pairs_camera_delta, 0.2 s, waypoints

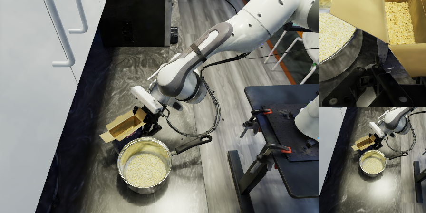R -91 108 819, -54 81 25, -66 -58 48, 43. Camera 739, 0 -65 -76

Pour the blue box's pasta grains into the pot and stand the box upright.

position x=-10 y=-45 z=-53 rotation rx=+2.3 ry=-9.1 rz=+3.7 grip=-40
